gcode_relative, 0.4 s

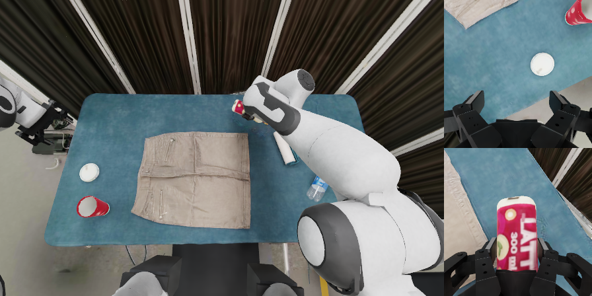R 730 -94 128, 20 40 -90, 91 -42 2, 51. L 511 555 259, 0 -1 -100, -91 42 0, 85. Camera 264 -6 884, 35 1 -94, 8 -100 2

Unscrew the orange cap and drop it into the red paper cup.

T1 G91 G1 X-4.4 Y11.1 Z25.4 A-0.4 B0.4 C-15.9 S11.3
T2 G91 G1 X0.0 Y0.0 Z0.0 A0.0 B0.0 C0.0 S85.0
